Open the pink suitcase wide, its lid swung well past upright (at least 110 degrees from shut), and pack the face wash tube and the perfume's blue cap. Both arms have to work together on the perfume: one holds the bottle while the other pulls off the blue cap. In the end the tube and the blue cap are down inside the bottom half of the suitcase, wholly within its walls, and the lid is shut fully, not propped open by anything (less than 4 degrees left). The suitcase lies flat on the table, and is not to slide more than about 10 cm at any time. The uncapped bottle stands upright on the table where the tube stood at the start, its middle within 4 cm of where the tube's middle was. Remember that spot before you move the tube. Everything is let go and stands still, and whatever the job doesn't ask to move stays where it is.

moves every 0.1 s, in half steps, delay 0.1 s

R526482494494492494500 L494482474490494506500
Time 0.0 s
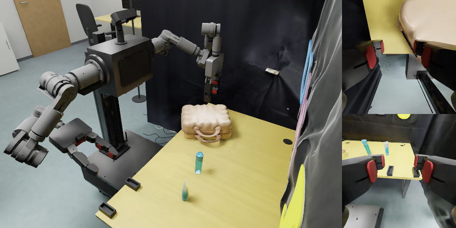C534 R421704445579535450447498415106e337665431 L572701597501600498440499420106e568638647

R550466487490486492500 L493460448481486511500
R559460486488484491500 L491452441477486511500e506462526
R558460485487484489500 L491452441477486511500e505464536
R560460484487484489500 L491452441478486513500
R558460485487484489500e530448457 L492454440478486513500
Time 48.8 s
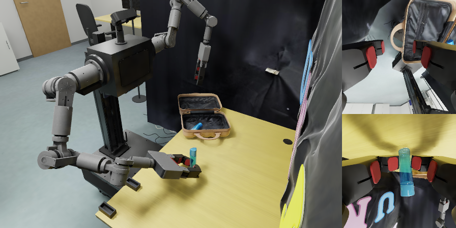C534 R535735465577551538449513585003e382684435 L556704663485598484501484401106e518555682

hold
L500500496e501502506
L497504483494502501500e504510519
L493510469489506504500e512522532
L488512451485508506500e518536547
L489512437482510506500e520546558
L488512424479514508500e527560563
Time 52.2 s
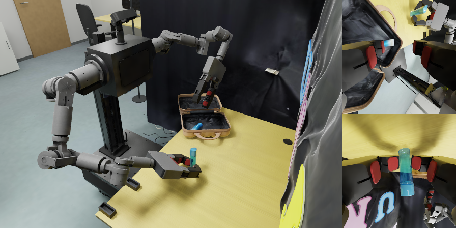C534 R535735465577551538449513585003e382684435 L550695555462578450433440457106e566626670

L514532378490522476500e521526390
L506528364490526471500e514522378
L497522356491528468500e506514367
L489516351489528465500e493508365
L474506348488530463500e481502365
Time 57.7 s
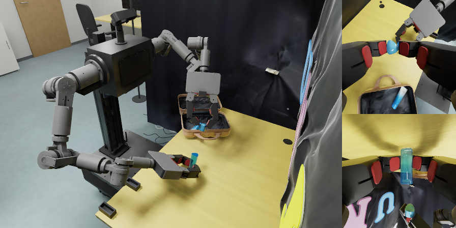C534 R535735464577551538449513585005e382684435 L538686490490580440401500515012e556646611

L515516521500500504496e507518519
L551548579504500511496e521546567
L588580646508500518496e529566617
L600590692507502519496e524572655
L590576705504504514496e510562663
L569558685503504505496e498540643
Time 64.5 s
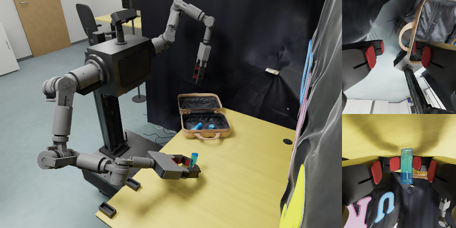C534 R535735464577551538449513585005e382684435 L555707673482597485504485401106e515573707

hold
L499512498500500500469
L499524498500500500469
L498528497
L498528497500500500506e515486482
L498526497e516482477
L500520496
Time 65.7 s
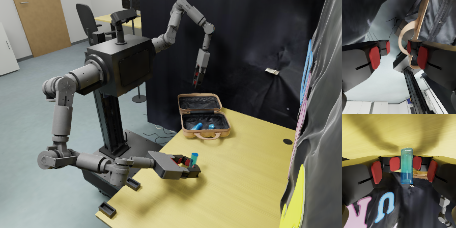C534 R535735464577551538449513585005e382684435 L554720671482597484504485401069e521571702

L497520499
L498520497502500499496
L495526496502500499495e522492478
L495528496e526492473
L495526499
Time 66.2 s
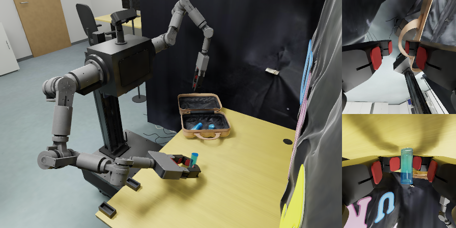C534 R535735464577551538449513585005e382684435 L553727670482597485504486401056e526570698

L496526498
L495526496500500500495
L495528496e528500477
L495528496500500500511e531498470
L494526497501498502494
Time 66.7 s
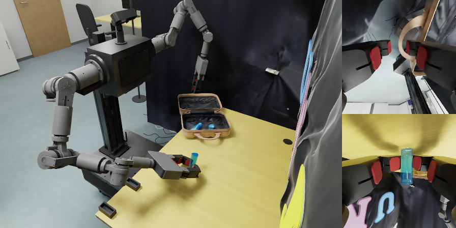C534 R535735464577551538449513585005e382684435 L552734669482597485504485401054e531571694

L495526496
L495528499500500500511
L495526496e526506480
L498514497500502500460e522498473
L496504500500500500460
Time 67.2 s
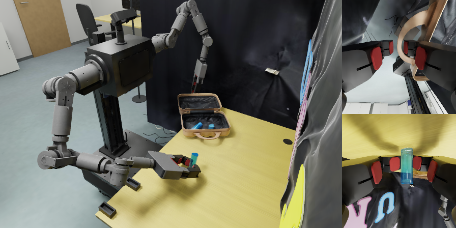C534 R535735464577551538449513585005e382684435 L550740667482597484505485401020e537573690

L499500503500500500494
hold
L498498501e508494482
Le510492478
L501498497
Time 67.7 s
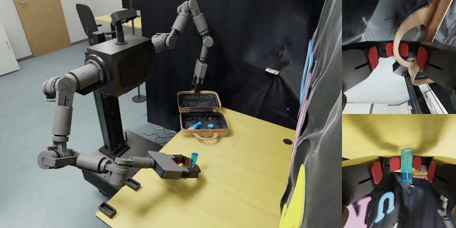C534 R535735464577551538449513585005e382684435 L551740668482597485505485401002e537571688

L500496500
L497454495497500499500
L491412489495500499500
L494396478492500498500e432438479
L503390470491500496500e431446480
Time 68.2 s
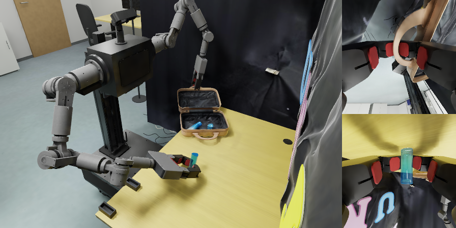C534 R535735464577551538449513585005e382684435 L549725666483597482505482402001e528564687

L502394460490500499500
L505394453489500497500
L503400442494500497500
L504404435
L504408428498502497500e452482489
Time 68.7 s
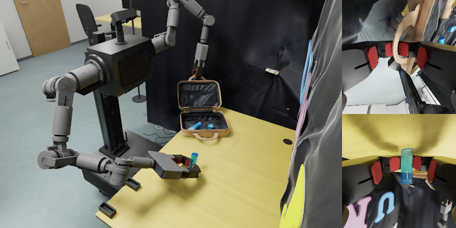C534 R535735464577551538449513585005e382684435 L551698655485596477505477403001e511554684

L505412421e459490496
L502420413498504497500
L503426406
L500434398494504497500
L500440393488504495500e494510517
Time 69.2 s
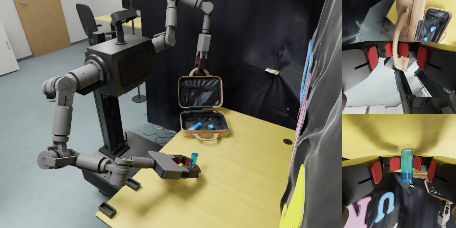C534 R535735464577551538449513585005e382684435 L552679637488596476504476403001e503551681

L497466432492502498500e503514529
L496490473496504500500
L495500487
L494500485
L494500485
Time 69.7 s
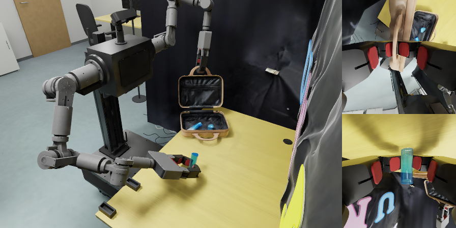C534 R535735464577551538449513585005e382684435 L553673627490596473504473404001e503552683

L494500485
L495500491
L497500495
hold
hold
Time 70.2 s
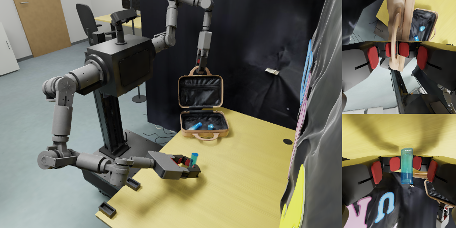C534 R535735464577551538449513585005e382684435 L552673626489595472503472404001e503552683

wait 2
R500494500 L501494490497500499500
R498490501500502500497 L500488479
R500488500502502499497 L499488475496500498500e505516529
R501486497 L501488474e509524539
R500486500502502499497 L502488476496500498500
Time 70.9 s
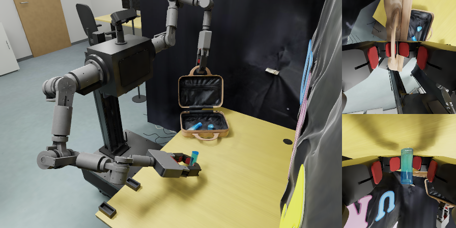C534 R535732465578550538450513586004e382684435 L552671621490595470502470405001e503553685

R498488501 L499488475
R500488500501502497497 L501488474496500498500
R500492500 L501490481e514522531
R499492498502502499497 L501492481497500499500e521528536
R497490495 L500492477495502499500
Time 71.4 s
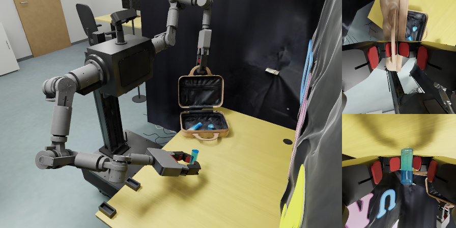C534 R535729465579549537452512587004e381684434 L552668615492594467502467406001e505556689

R498490492502502499497 L501492474
R497490495 L500492472497500499500
R497490495502502499497 L500490472496500500500e519518517
R497490495 L501490474e525524523
R499488494503502498497 L501492474495502499500
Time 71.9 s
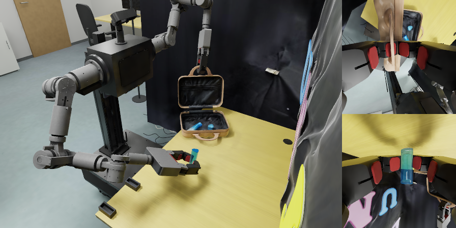C534 R534726463580548536453512588004e379683434 L552665607492593463501463407001e509559692

R499492494 L501494481
R496496493 L501494481
R494496490502502499497 L499496475497500499500e518514508
R496498489 L498496473496500500500e523522516
R496498489 L502494471495500499500
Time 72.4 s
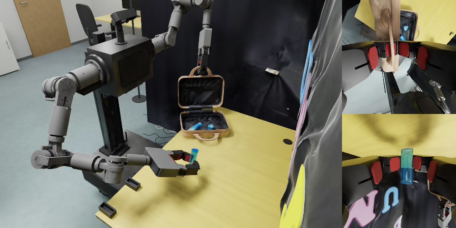C534 R534725461581546536455510589004e377683433 L552664603492592461500461408001e513562693

R496496489502502499497 L500496472496500500500
R495496487 L501494474496502500500
R495498487502502499497 L498496473e522516506
R498498492 L501496481497500499500e522520510
R496500493 L501498481
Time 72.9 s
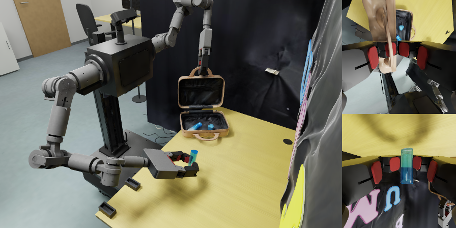C534 R533724458582545535456509589004e375683433 L552663595492590458499457410001e517564693

R496500489501502497497 L501498474497500499500
R495500487 L500500472
R493500488502502499497 L500500472499502498500
R496498489 L500498472e521510497
R496498489503502498497 L500500472497500499500e525514499
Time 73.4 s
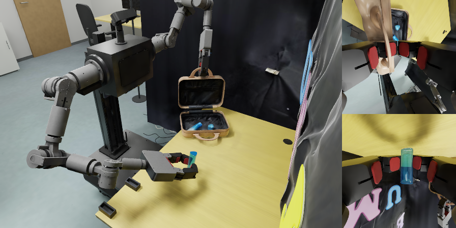C534 R531723455583543535458509590004e373683433 L552662588493590457497456410001e519564691

R495500487 L501500474496502498500
R495500491 L502498480
R496500493 L502502480
R497500490502502499497 L501504474e519504489
R495500487 L500502472499500498500e522508490
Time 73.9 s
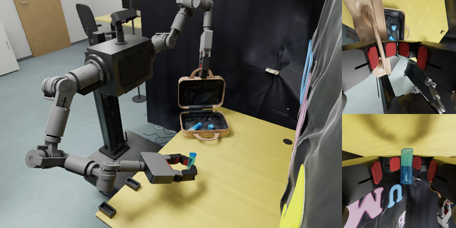C534 R530723452584542535459508591004e372683433 L552662582494589455496455411001e523564689

R495500487502502499497 L501504474
R495500487 L500504472501502497500
R495500487502502499497 L500504472
R495500487 L500504472499500498500e519506489
R496502493502502499497 L501502481e522514501
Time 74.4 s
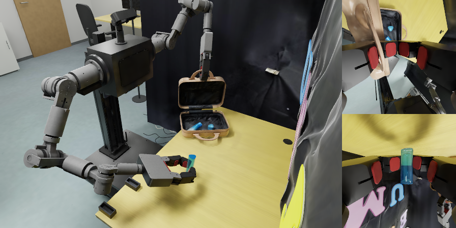C534 R529723449585541534460507592004e370684434 L552663574495589455495454411001e525563684

R498502492 L503504482500500496500
R496500489502502499497 L503508477503500494500
R495500487 L503508473503500494500
R495500487501502497497 L505510474503500494500e507492473
R495500487 L504510472503500494500e509494472
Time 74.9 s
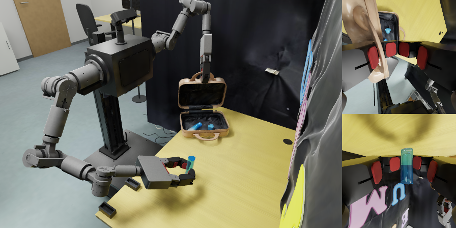C534 R528723446586539533462507592004e369684434 L553664568499590456493456411001e527561679

R496502489502502499497 L501510474503500494500
R496502489 L503508473503500494500
R497500490502500499497 L503506482
R495500491502500499497 L502508483502500496500
R496500489502502499497 L501510478503500494500e503492470
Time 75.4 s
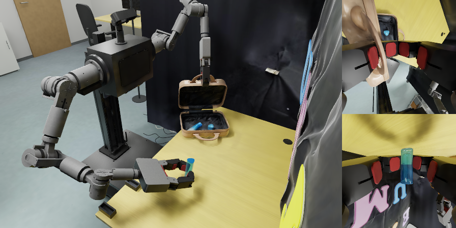C534 R527724443587538532463506593004e368684435 L554667563503591458491459409001e527558672

R496500489 L504512475505498493500e503492466
R496502489503502498497 L504512475505498493500
R495502487 L502514476505500493500
R495502487 L504514475505500493500
R496500489502502499497 L504512475505500493500
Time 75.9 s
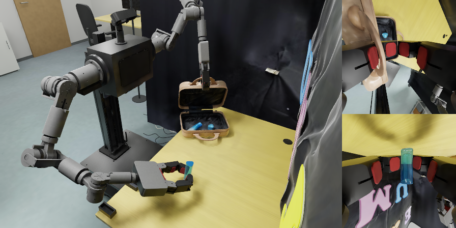C534 R525724439588537531465504594004e367685435 L554670556510592463490464407001e525555662

R497500490 L503508482
R495500491 L503512485504498495500e496494470
R496500489501502497497 L504516479507496492500
R496502489 L506516478508496490500
R495504491 L503514482507498492500
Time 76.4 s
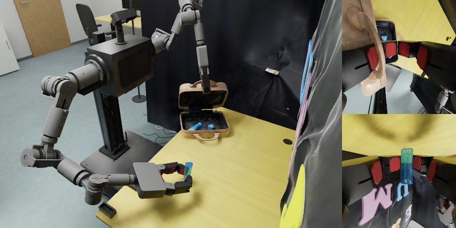C534 R524724436589535530467505594004e366685436 L556674551517593468489469405001e522552650

R496502489502502499497 L503514482505498493500
R496500489 L504516479507498492500
R496500489502502499497 L503516477508498490500
R495502491 L502514480507498492500
R494504490502500499497 L503516482506498494500
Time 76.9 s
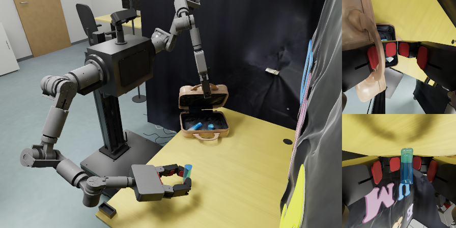C534 R523724433590534529468504595004e366685436 L557677546525593473489475404001e516550638

R496502489503500498497 L503520482505498497500e502510460
R496500489 L502520480505498497500e504512459
R496502489502502499497 L502520480505500497500
R496502489 L502522483505500497500
R495502487502502499497 L501520481507498496500
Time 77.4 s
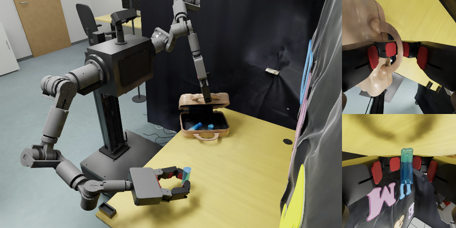C534 R522725430590532529469502595004e366686436 L557682539528593478490480403001e514553626

R496502489 L502520480508498498500
R498500492502502499497 L501518486
R495502491 L501518486503500498500
R496504489502502499497 L501522486504500500500
R496504489 L500524484504498500500
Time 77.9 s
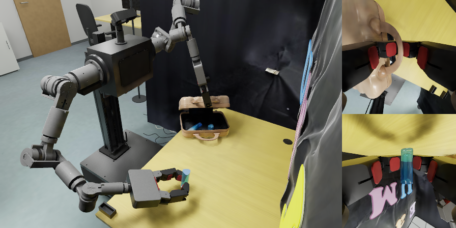C534 R521725427591531528471501596004e365686437 L557687535530594483490485402001e513556616

R496504489501502497497 L500524484504498500500
R496502489 L500524484505500501500e514524469
R496502489502502499497 L500522484e515524470
R494504490 L500524484504498500500
R495504491502500499497 L500518488
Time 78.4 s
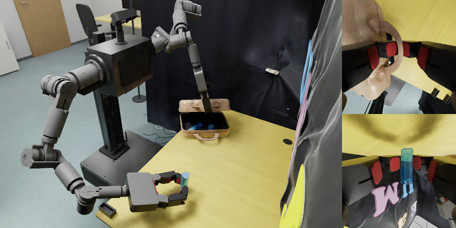C534 R520726424592530526472501596004e366687438 L558693531530595487491490401001e515562608

R499504494503500498497 L500520488
R498506492 L501522486503500501500e518524480
R496508493502502499497 L501524486e522528478
R498508492 L500526488503500501500
R498508492502502499497 L501526486
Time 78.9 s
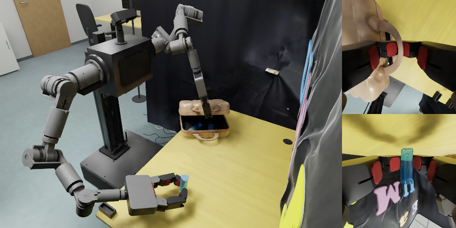C534 R519728422592528526473499596004e367687438 L558699528529595489491492401001e517567602

R496510493 L501526486503500501500
R496508493501502497497 L499524487
R497508495 L498520489
R498508497502502499497 L500520488e522524490
R500512500 L500524488e527526491
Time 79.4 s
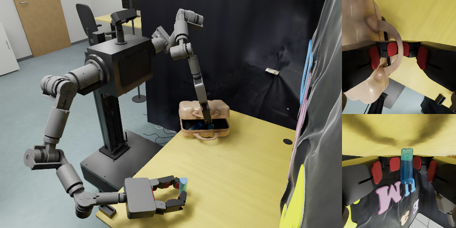C534 R518731420593527525475499597004e368688440 L558705525530595491490494401002e518572597

R500512500502502499497 L500528488
R501512502 L500526488498502501500
R501514502502502499497 L500524488
R498514501 L501526486
R500510500503502498497 L502526487e520526491
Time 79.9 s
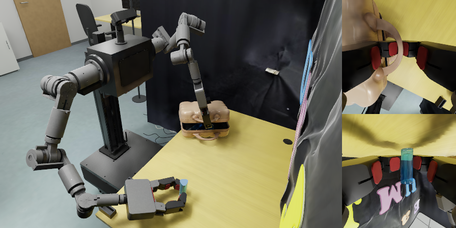C534 R518734420594526524476498597004e369690442 L557712522529595490491492401002e522577595

R500510500 L499520491498502501500e524522498
R500506500 L500522493
R500506500 L499524491
R501504502 L499526491500502500500
R500504500 L501528490498504501500e519522496
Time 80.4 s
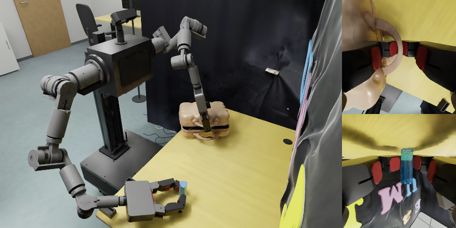C534 R518736420594525523477496597004e370690443 L557718520528595489489492401003e525582593

R501506502 L501528490e522522499
R501504502 L501526490
R500504500 L500528493500502500500
R500504500 L501522495
R487500498499500498540 L500508496498502501537
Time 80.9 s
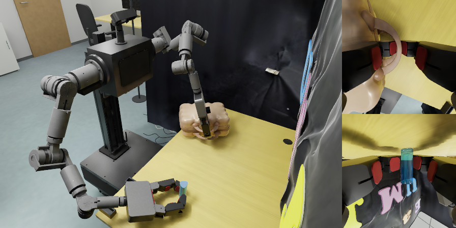C534 R518737420594524523477496597004e370691443 L557725518527596488487492401009e528586591

R476496495499500498540 L501498497498500501537e518508508
R485496497500500500540 L501496497500500500511e517510506
R496498498500500500540 L501498502
R490492499500500500540 L502496499
R482484497500500500525 L502496499
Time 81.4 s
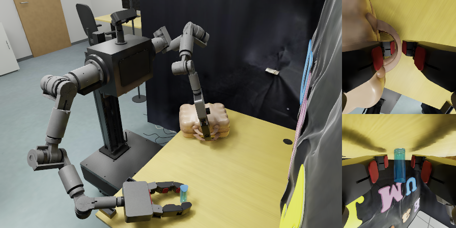C534 R515736420594523523477497597094e367690443 L557725517527595487487491401035e530588592

R478482494501500502514 L501496502500500500506
R479484496 Le516506507
R479484496 L500496500e516510507
R478484494
R467462491 L490464506500500500508
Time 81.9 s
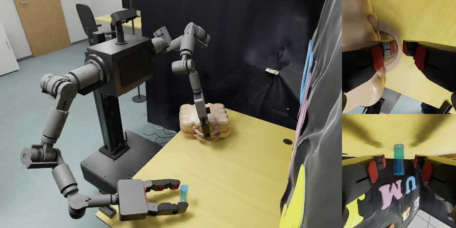C534 R509731418594524524477496597106e360688441 L557724517527595487487490401036e531587593

R454440490 L477428511500500500510
R453430488 L481406507499500498504
R460430491 L492400502499500498507
R463426492 L487410501500500500540
R465424492 L482422501500500500540
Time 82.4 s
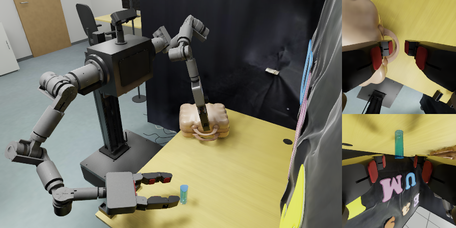C534 R500714416594524524477496597106e348683438 L553704518527595487487490401064e529580597

R479458496 L488458500500500500527
R493492500 L496490500500500500516
L500500500500500500505
hold
hold
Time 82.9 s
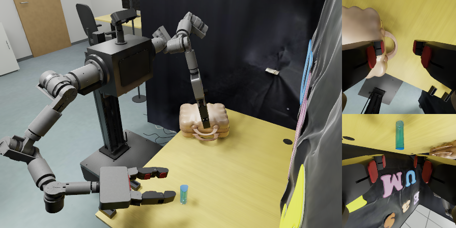C534 R496705414594523523477497597106e343679436 L552695518527595486487489401106e527576599

hold
hold
hold
hold
hold
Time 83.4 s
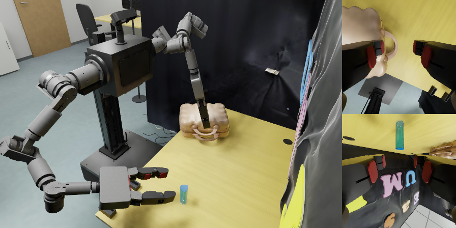C534 R496705414594524523477497597106e343679436 L552695518527595486487490401106e527576599

hold
hold
hold
hold
hold
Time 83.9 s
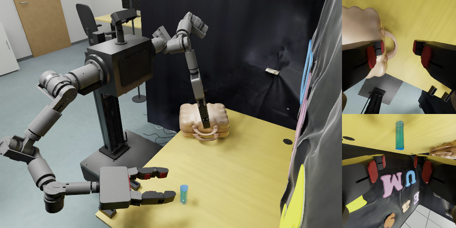C534 R496705414594524523477497597106e343679436 L552695518527595486487490401106e527576599

done
